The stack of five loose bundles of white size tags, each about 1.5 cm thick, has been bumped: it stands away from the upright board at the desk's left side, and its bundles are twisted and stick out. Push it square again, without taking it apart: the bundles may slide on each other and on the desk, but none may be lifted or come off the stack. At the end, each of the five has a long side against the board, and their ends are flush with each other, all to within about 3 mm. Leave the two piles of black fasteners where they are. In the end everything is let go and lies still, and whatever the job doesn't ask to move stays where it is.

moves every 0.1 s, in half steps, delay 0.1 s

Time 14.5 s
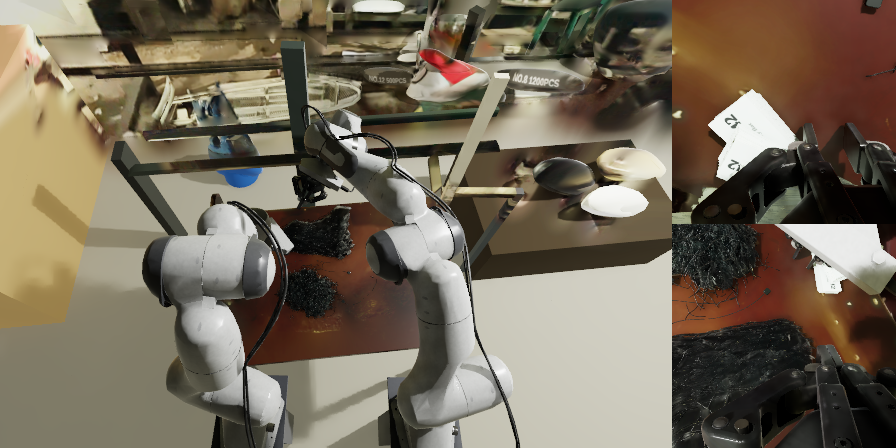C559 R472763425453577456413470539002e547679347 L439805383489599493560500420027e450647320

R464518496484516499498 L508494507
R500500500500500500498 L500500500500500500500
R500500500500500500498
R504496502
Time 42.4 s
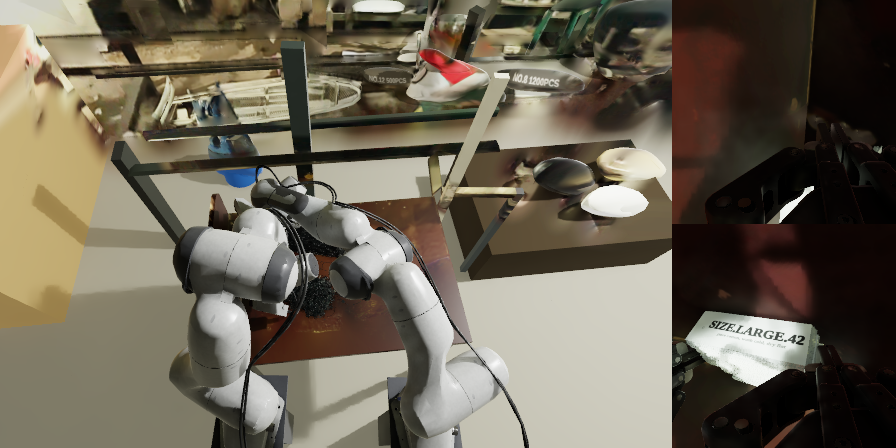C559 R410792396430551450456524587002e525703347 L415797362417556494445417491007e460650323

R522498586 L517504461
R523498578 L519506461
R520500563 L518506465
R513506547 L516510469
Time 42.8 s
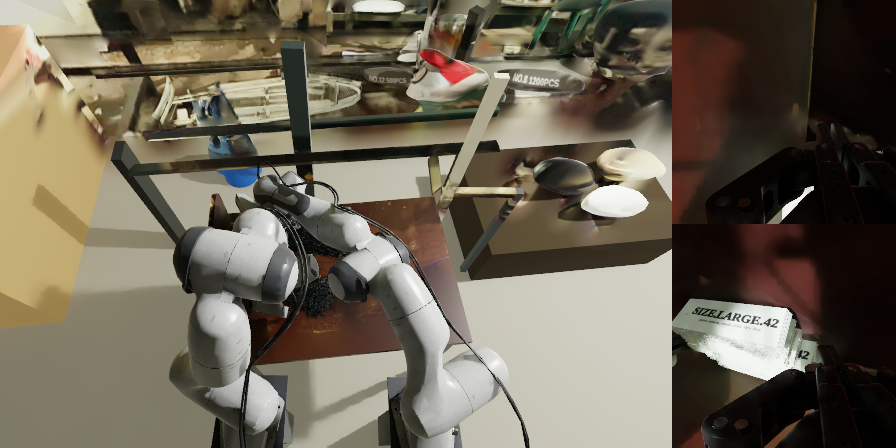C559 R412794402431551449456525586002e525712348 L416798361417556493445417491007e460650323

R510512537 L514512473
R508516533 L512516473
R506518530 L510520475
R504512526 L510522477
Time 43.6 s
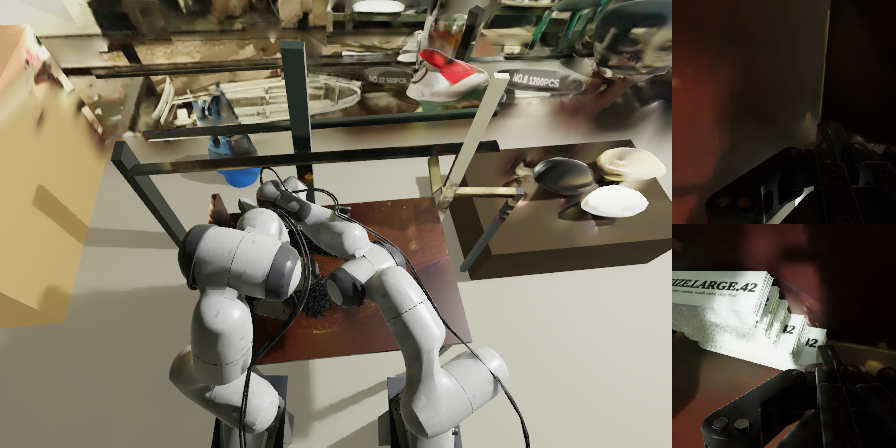C559 R412802403431551449456525586002e524721348 L416801360418556493444417492007e461652325

R505498520 L498508506
R505496516 L498506504
R505496512 L498506502
R505492510 L498506504
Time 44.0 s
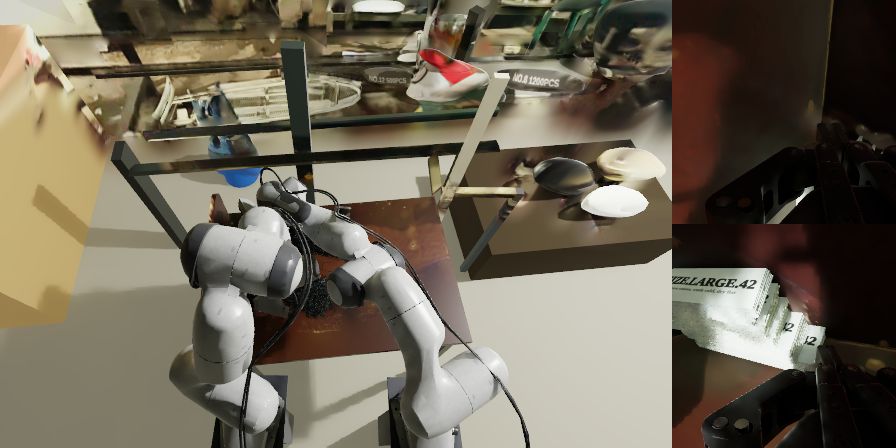C559 R412803403431551449456526586002e524722348 L416801362417556494445417491007e462653326

R504492506 L498506506
R504492502 L497506508
R504490500 L497506508
R504486498502502504498 L497506508
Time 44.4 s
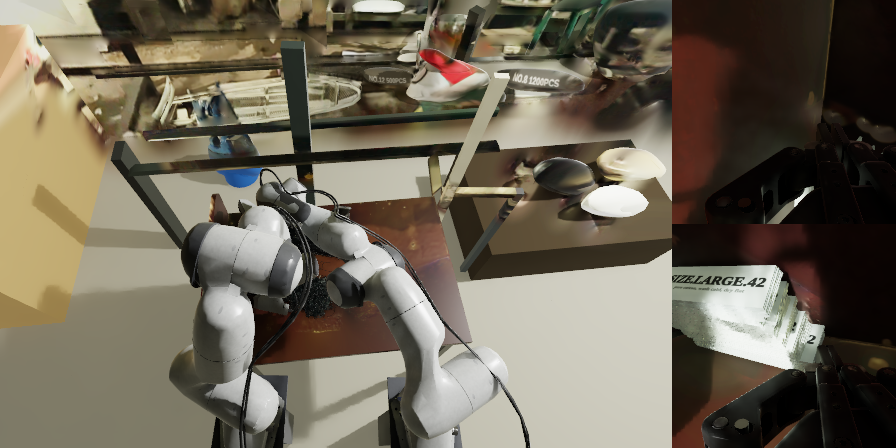C559 R411804402431551449456526586002e524722348 L415801364417556494445417490007e462653327

R506486496502502504498 L497506508
R506486494504502504498 L499506508
R507486492504502506498 L499506508
R505488492504502506498 L499504508
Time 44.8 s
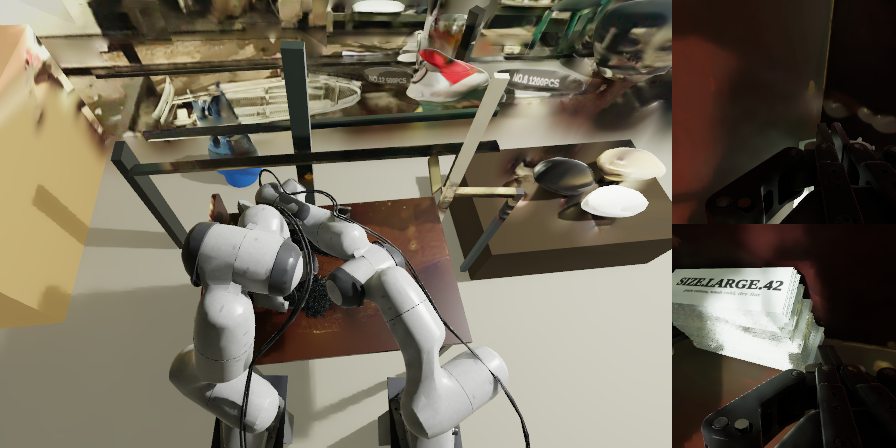C559 R411804402431551449456526586002e523721348 L415801366417556494445417490007e462654327

R503488490502502506498 L499504512
R501488488500502506498 L499504514
R499488484500502506498 L497504518
R499488484500502506498 L499504518
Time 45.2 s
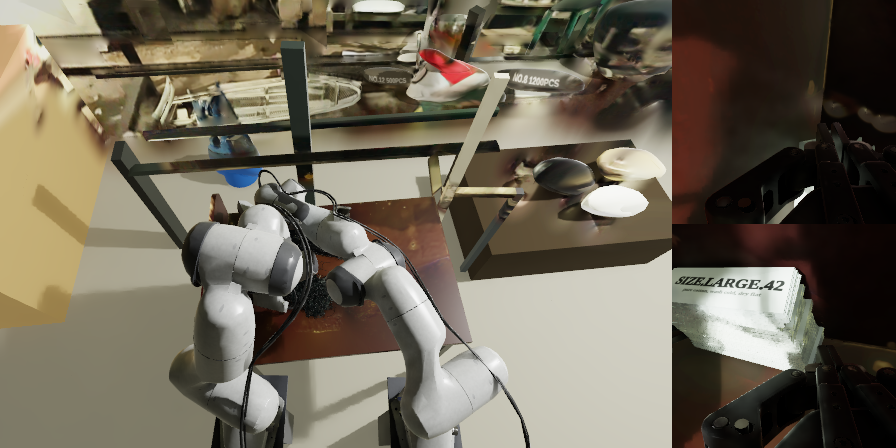C559 R411804402431552450456525586002e523719348 L415801366417556494445417491007e462654328

R499488484500502506498 L499504518
R499488484500500506498 L499504518
R501488484500500506498 L499504518
R501488484499500508498 L499504518
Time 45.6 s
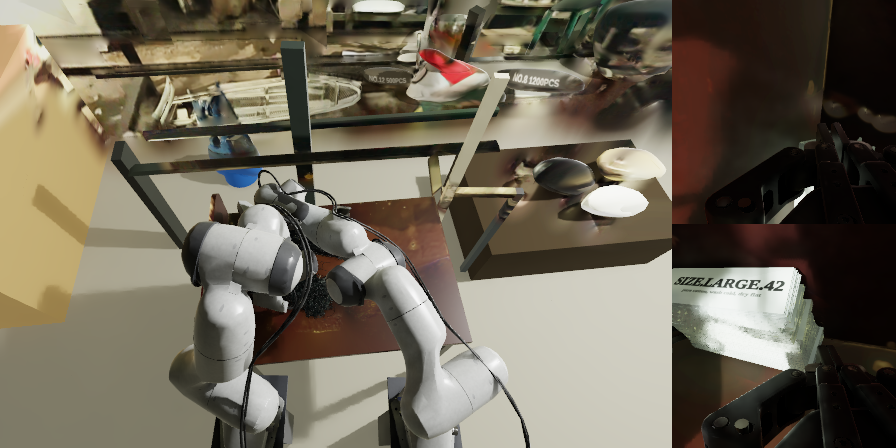C559 R411804402431552450457525587002e523718348 L415801366417556493445417491007e462654328

R501488484499500508498 L499504518
R501488484500500506498 L499504518
R501488484498500506498 L499504518
R501488484498500506498 L499504518
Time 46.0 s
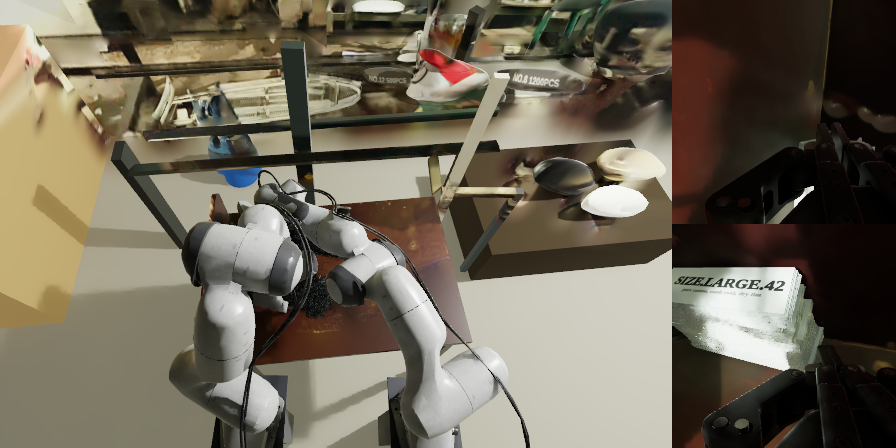C559 R411804402431553451457525587002e523719347 L415801366417556493445417491007e462654328

R501488484498500506498 L499504518
R501488484498500506498 L499504518
R501488484498500506498 L499504518
R501488484498500506498 L499504518
R499490514498500506498 L503502488
R499490544498500506498 L507500458
R499490546498500506498 L507500456
R514474557500502506498e510576501 L529488454
R532460566502504506498 L555474460
R548446567504506506498 L564462468516486495500
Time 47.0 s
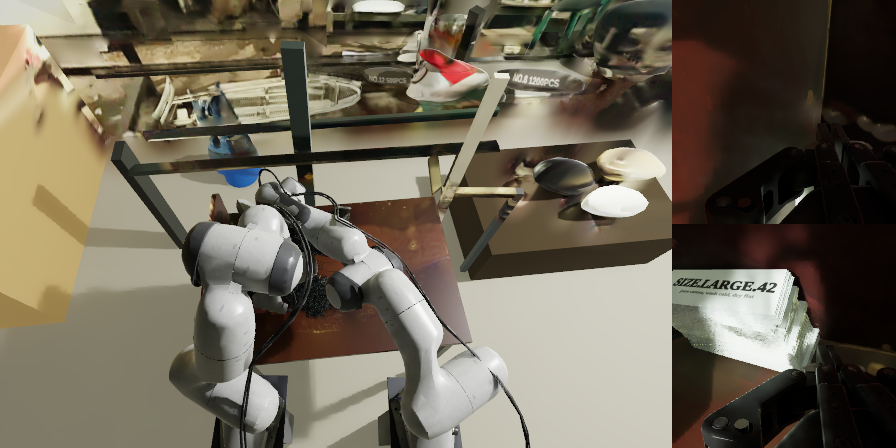C559 R411804403432551448455526585002e523727347 L415802364417556493445417492007e462653327

R556432566502506506498e534450526 L562450474526472494500
R560426558502504506498 L550442479535462492500
R561424546 L539440483537458490500
R564426536 L533442484537456490500
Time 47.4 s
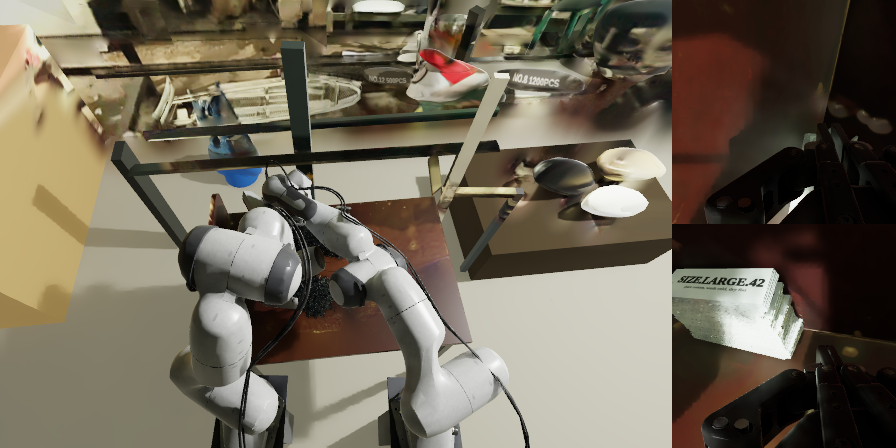C559 R416799410430551450456525586002e526725349 L423798365420560491443421477007e461650323

R566430531 L531446486537454490500
R568432529 L527450488539454489500
R570432527 L523454490539452489500
R570432527 L519456491539452489500
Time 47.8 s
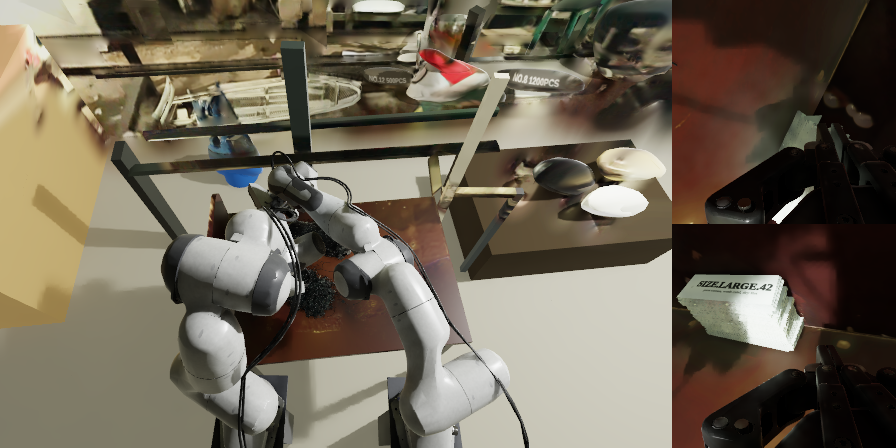C559 R421793413431551450456525586002e529718351 L427791368426566488446431452007e457646316

R570432527 L516458495537452488500
R561440522 L514462499537452488500
R551450517 L514466503537452486500
R537460513 L512468507539452487500
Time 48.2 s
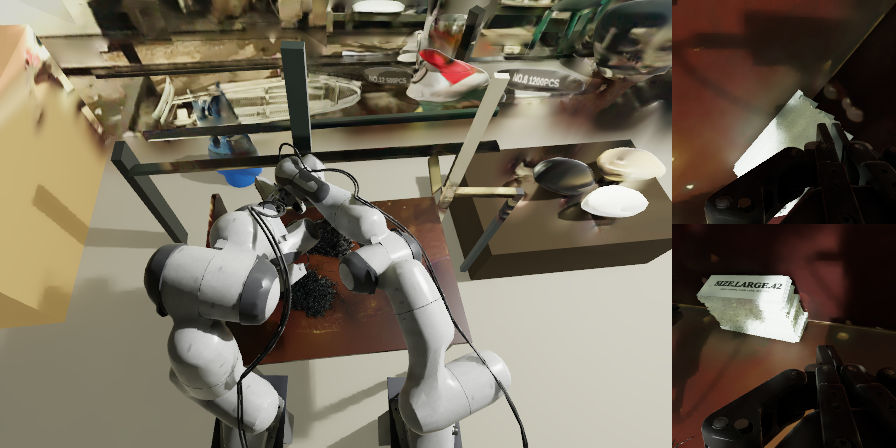C559 R427787415431551449456526586002e532712352 L428786371432572486455445430007e453643311

R529468510502502506498 L511472511539452485500
R525470510502502506498 L507474513539452485500
R523470514502502506498 L505476514539452485500
R523470516504502506498 L505478516539454485500
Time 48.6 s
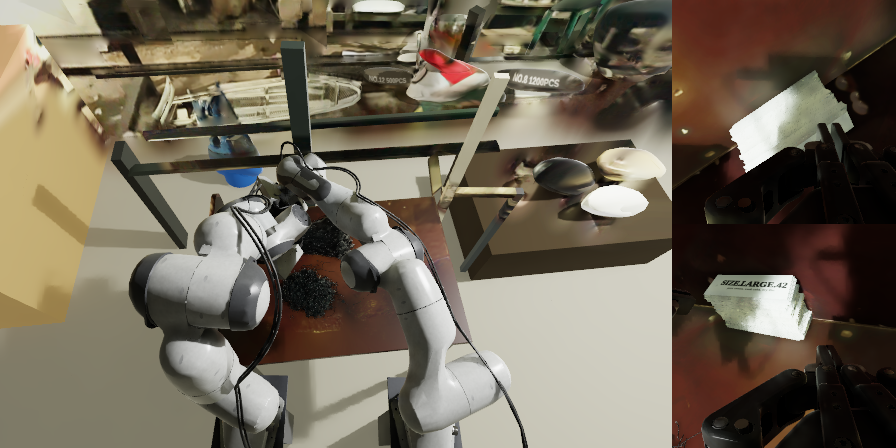C559 R429787415431551449456526586002e533709353 L427781377440579487469462413007e450641307

R521472513502502506498 L505480518537454484500
R518482505 L510488505527464488500
R510494497 L510488503525466488500
R501504492 L512492503523468490500
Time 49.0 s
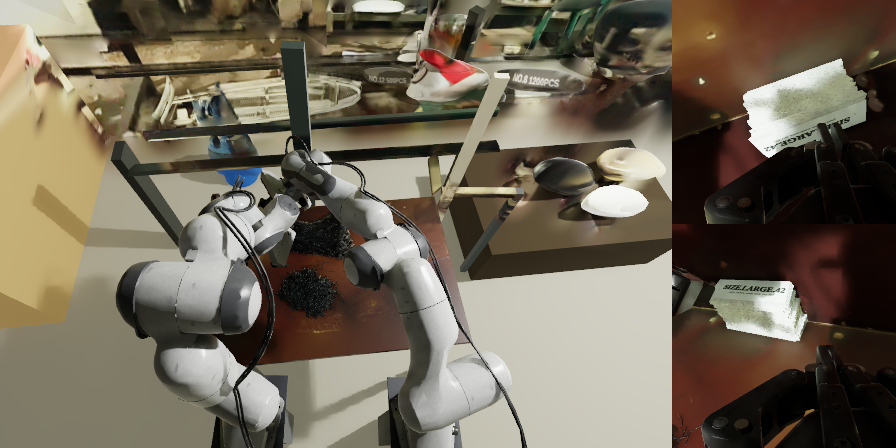C559 R432782418429550451456524587002e535706353 L425778382446584491484479404007e447640304

R495508492 L514492503523470490500
R494506496 L514494497519476491500
R494504500 L514494495517478491500
R494500504 L515496493515478491500
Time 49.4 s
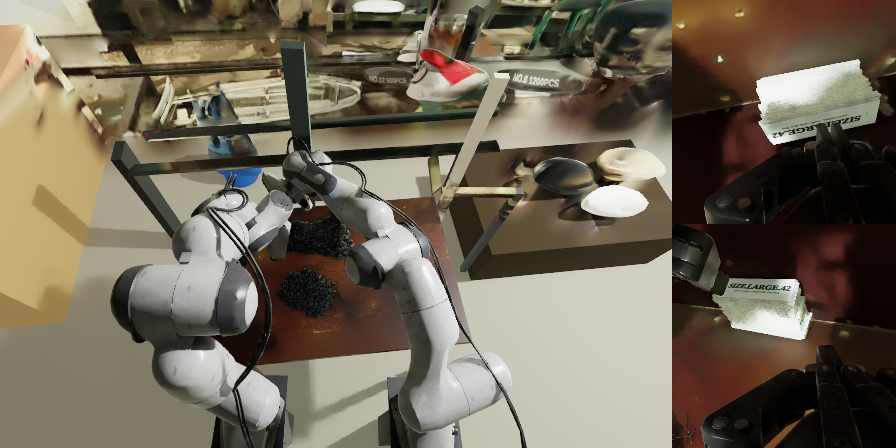C559 R432783416429550450456524586002e536705353 L424776385449586494494489401007e445640303

R494500504 L514494495515476491500
R496500506 L512494497517476491500
R496500506 L512494497517478491500
R498500506 L515498491513482491500
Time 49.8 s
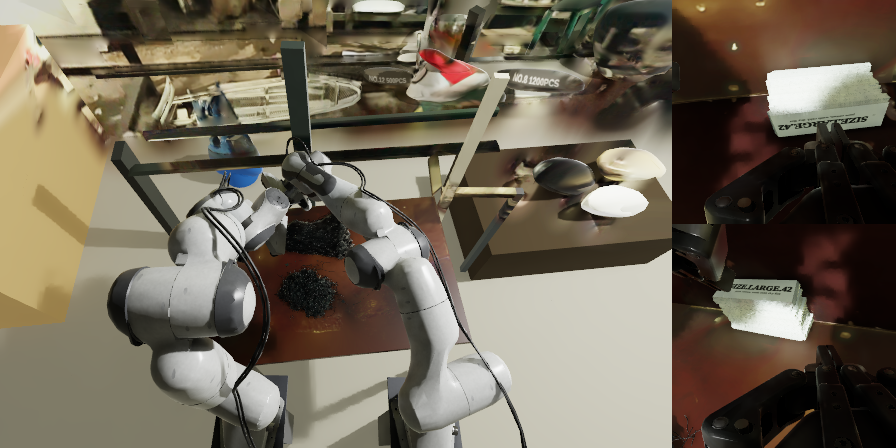C559 R432783416429550450456524586002e535705353 L423775388451587496501496400007e445639302

R498502506 L517500485507486492500
R498502506 L517502481504490494500
R498504504 L519504481502492494500
R498504504 L519504481502492494500
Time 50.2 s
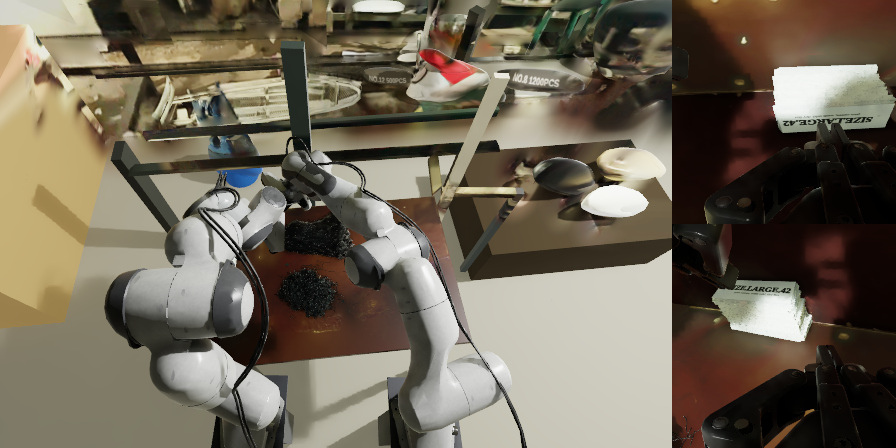C559 R432782416429550450456524586002e535705353 L423775389453588497505499400007e444639302

R498506502 L519504481502492494500
R500506502 L517504481502494496500
R500506502 L515502483
L513502485
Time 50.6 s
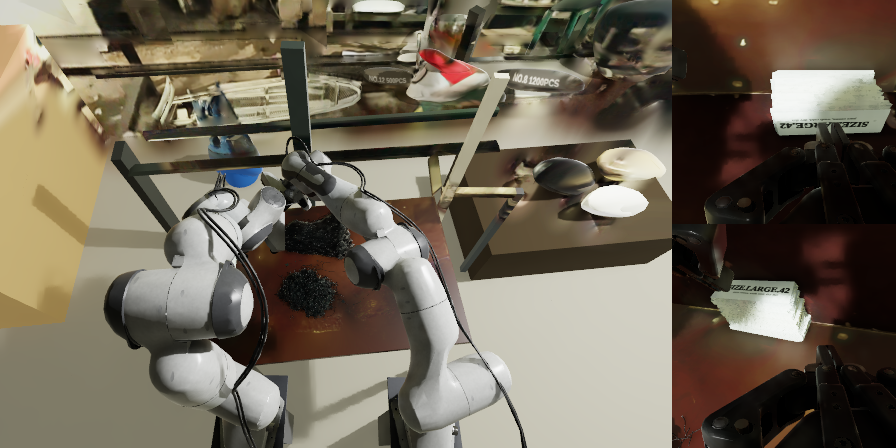C559 R432783417429550450456524586002e535705353 L424775388454589496508500400007e444639301

L511500491
L508500497
hold
hold
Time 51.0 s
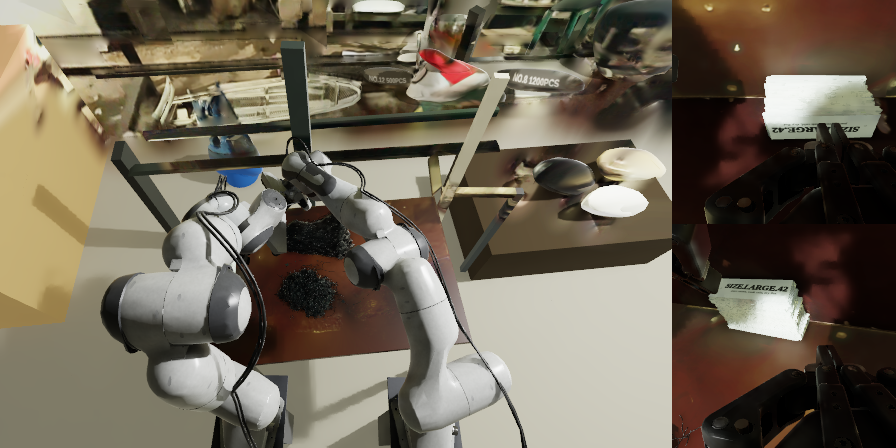C559 R431783417429550450456524587002e535706353 L425775386455589497508500400007e443639300

hold
hold
hold
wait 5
L492504473500502504540
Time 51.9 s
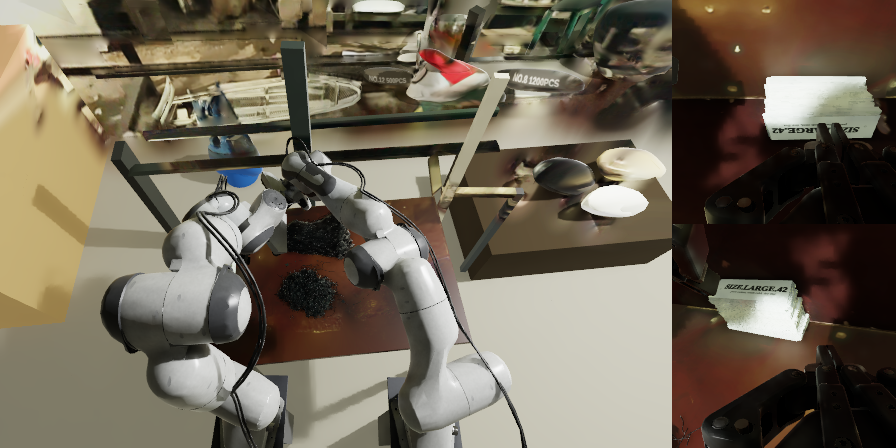C559 R431783417429550450456524587002e535706353 L426775386455589497508500400007e443639299

L488508443499504508540
L486508441499504508540
L485506425499506510540
L484502417501508510540
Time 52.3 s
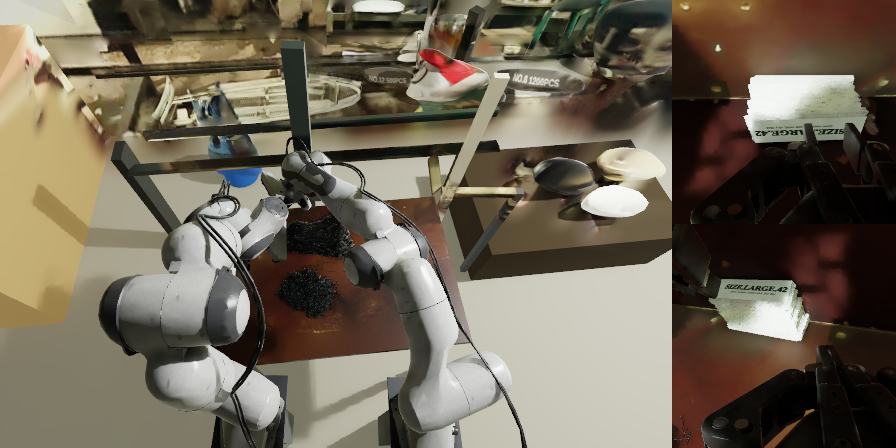C559 R431783417429550450456524587002e535706353 L425777380453588495508499400032e443638298

L487496431503508510540
L485496421503508510540
L482494415503508512532
L481492429503506510523
